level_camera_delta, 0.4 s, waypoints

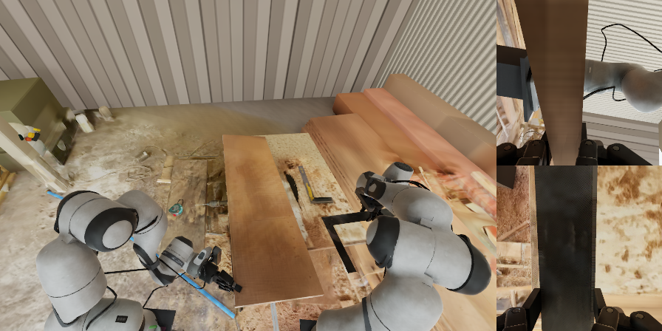R 622 936 526, -2 100 -6, -16 5 98, 52. L -20 956 193, 89 1 -45, 8 -99 13, 25. Camera 1112, 2 74 68, 100 -2 0

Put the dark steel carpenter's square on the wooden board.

R500500500500500500460 L513508491500502478475
